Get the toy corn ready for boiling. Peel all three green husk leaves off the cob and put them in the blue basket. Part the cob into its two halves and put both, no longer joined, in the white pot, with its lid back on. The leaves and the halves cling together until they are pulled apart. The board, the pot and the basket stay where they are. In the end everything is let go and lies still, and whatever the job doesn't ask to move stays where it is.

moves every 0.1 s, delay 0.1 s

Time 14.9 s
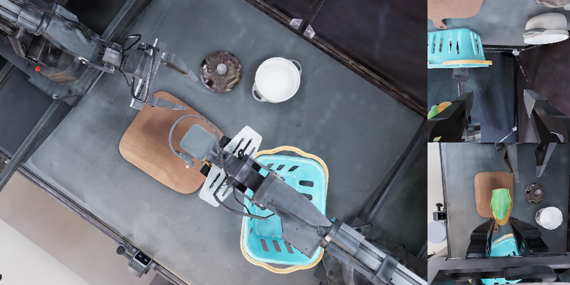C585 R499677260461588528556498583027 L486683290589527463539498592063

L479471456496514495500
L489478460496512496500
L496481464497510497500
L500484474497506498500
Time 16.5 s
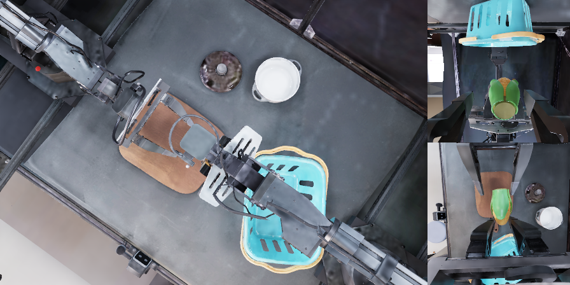C585 R499677260461588528556498583027 L487675266581519445556499583063

L505496497
L504495497
L504496497
L504495497
L502498498
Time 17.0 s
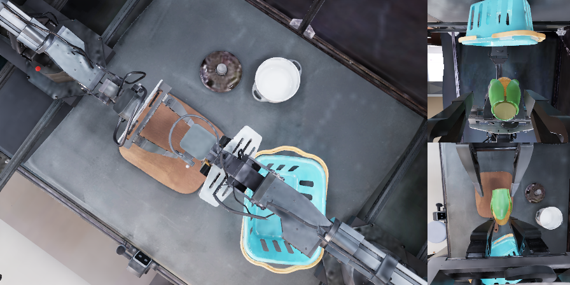C585 R499677260461588528556498583027 L488674265581518445556500583063

L502499499
hold
hold
hold
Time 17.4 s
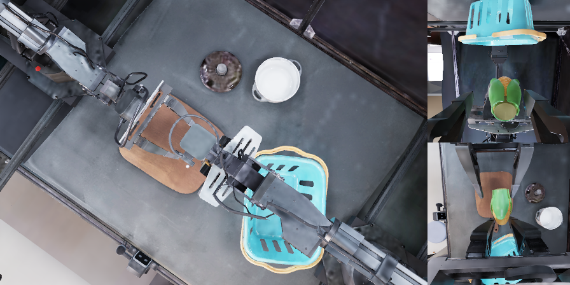C585 R499677260461588528556498583027 L489674264581518444556500583063

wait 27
L504498502
L508496503
L511496504
L509498504
L508499501
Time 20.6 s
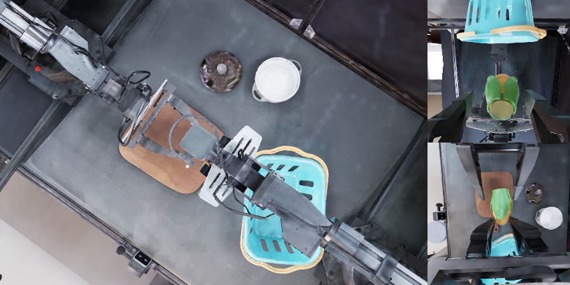C585 R499677260461588528556498583027 L491673265581517444557500582063

L508501499
L508502498
L507502499
L506500500
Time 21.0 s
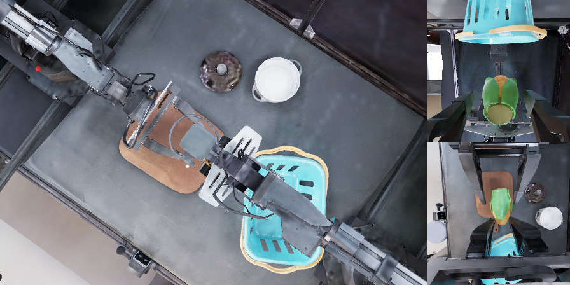C585 R499677260461588528556498583027 L493673264581518444557500582063

L505500501
L503500501
L502500502
L502499502
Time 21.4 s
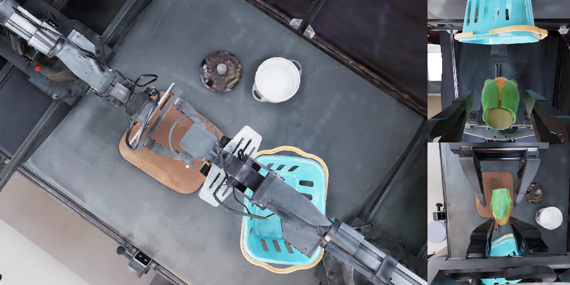C585 R499677260461588528556498583027 L494673263581518444557500582063

L502499502
L502499502
L501500503
hold
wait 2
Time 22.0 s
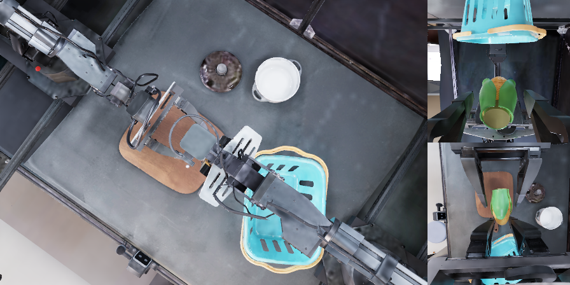C585 R499677260461588528556498583027 L494673264581517444557500582063

hold
L500501500500500500472
L500500500500500500472
L499500500500500500483
L500500500500500500490
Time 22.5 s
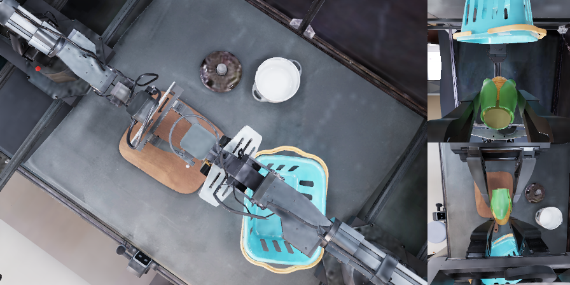C585 R499677260461588528557498582027 L494673264581517444557500582045

L499501500500500500490
L499501500500500500490
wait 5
R509502494499500500490
R517503488
R526505485499500499504
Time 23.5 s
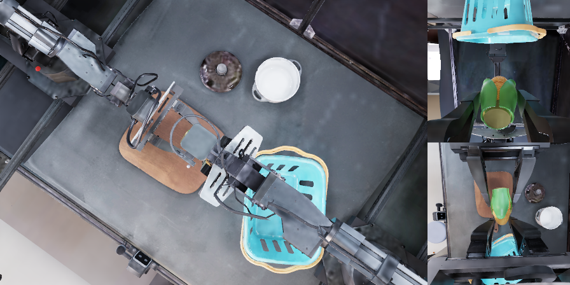C585 R500677259461588528557499582026 L494673264581517444556501583045

R530506486
R533507501500499498500
R535508517500499497500
R527507518
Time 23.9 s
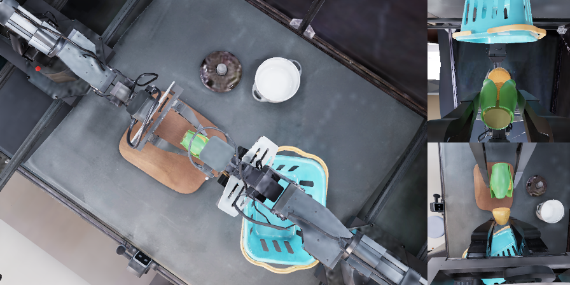C585 R508679256462589527554498584026 L494673264581517444556501583045

R524507521498500498500
R524507524498498498500
R529509531498498497500
R522507525498500498500
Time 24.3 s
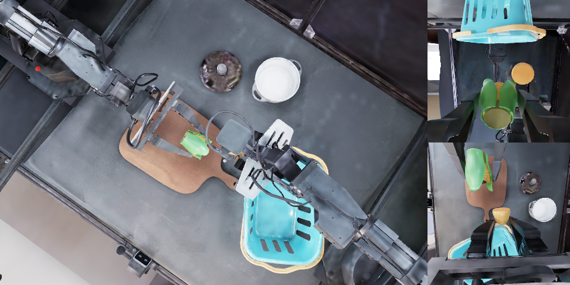C585 R518682265464590525552497585026 L494673264581517444556501583045

R520506525498499499500
R520507527498497499500
R526508533498498499500
R521506525
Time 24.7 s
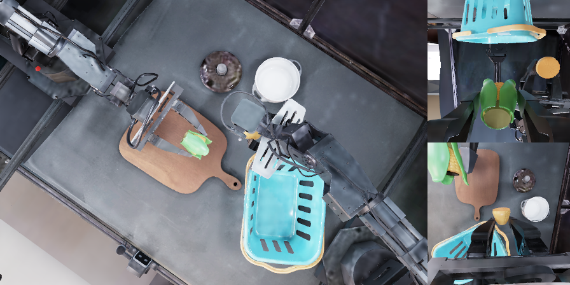C585 R525684274465591522548497587026 L494673264581517444556500583045

R520505525499499500500
R520506527499497501500
R526508533499497501500
R521506525
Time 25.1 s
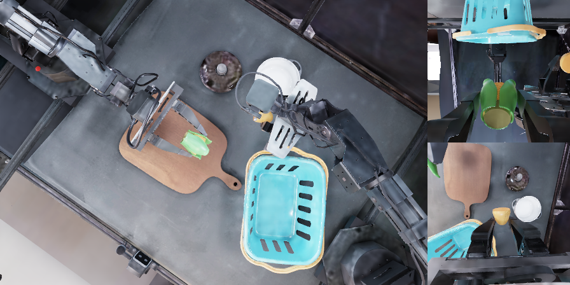C585 R532686284465591520545497589026 L494673264581517444556500583045

R519507524499497502500
R517509527499494502500
R523512533499494502500
R519508525499498502500
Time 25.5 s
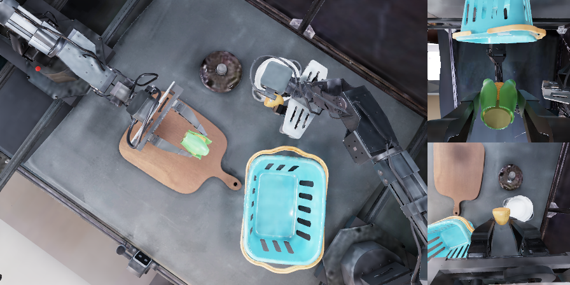C585 R538690293462591518538498592026 L494673264581517444556500583045

R515512525499496503500
R511516527500492504500
R512519530500492504500
R512514523500495504500
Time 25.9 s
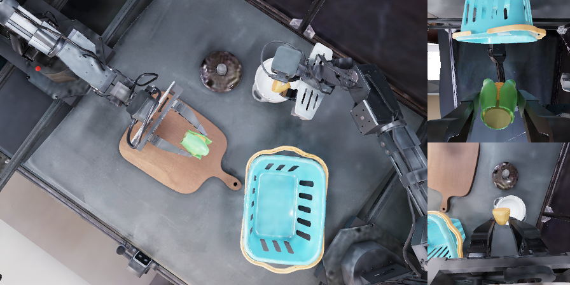C585 R542695302458590514530499595026 L494673264581517444556500583045

R508513518500496503500
R503512516500495503500
R502511514500495503500
R504509512500496503500
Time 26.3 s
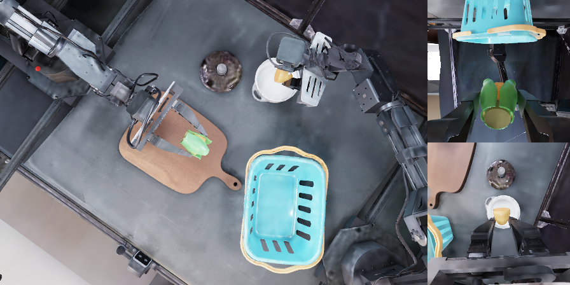C585 R543700308455589511523499597026 L494673264581517444556500583045

R504507511500497503500
R504505509500498503500
R503504508500498502500
R504503507
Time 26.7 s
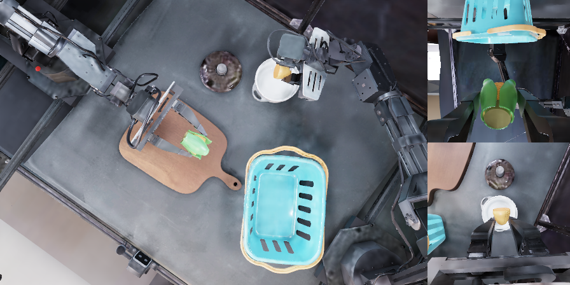C585 R543703311453588510519499598026 L494673264581517444556500583045

R503502507501498502500
R504502507501498502500
R503501505
R503499503
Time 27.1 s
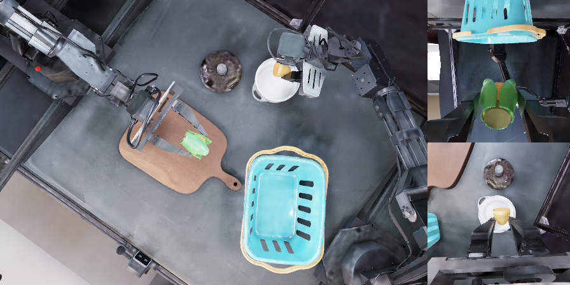C585 R544705313452587509516499599026 L494673264581517444556500583045

R503497502
R503496501
R503497501
R503497501
R502497501
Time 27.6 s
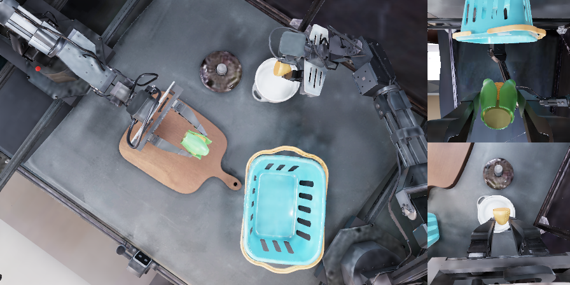C585 R544705313452587509517499599026 L494673264581517444556500583045

R501498500
hold
R499498500
hold
R500498500
R500498500
R500498500
hold
R494508496
R489518491
R487527489
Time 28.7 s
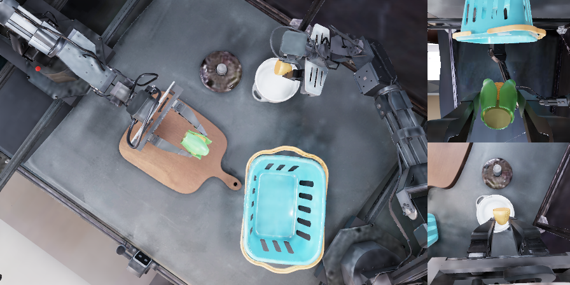C585 R544707313451587511518498598026 L494673264581517444556500583045

R485529490
R487529491
R492527492497499500500
R494525493497500500500
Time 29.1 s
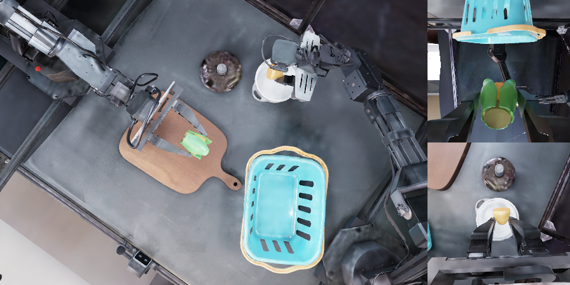C585 R540712312451586512517496598026 L494673264581517444556500583045

R495524494497500499500
R495523494497500499500
R495522493496499499500
R495521493497499499500
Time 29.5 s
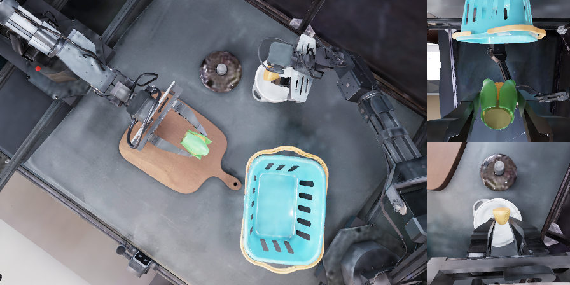C585 R539717312451586512518497598026 L494673264581517444556500583045

R495520493497499499500
R495519494
R496519493497499500500
R496515493
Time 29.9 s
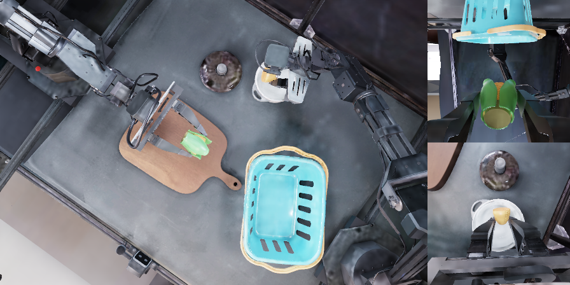C585 R538719313451586512518497598026 L494673264581517444556500583045

R498513493497499499500
R499512492497499499500
R499512492497499499500
R499512492497499499500
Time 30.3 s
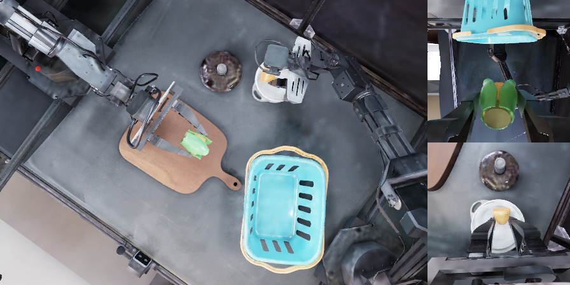C585 R538720313450586512518497598026 L494673264581517444556500583045

R498510494
R498505497
R499503498
hold
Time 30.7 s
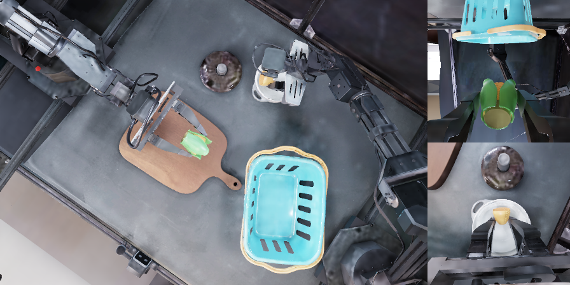C585 R537722311451586510517499599026 L494673264581517444556500583045

hold
hold
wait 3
R500500500500500500514
R500500500500500500510
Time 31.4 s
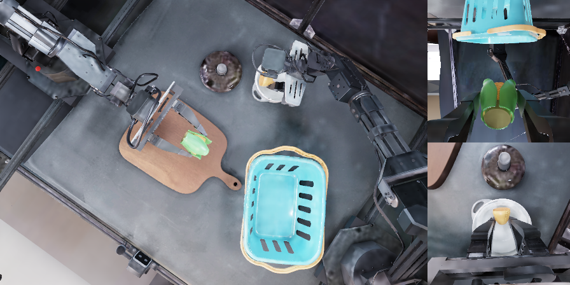C585 R537723311451587509517499599028 L494673264581517444556500583045

R500500500500500500505
hold
hold
hold
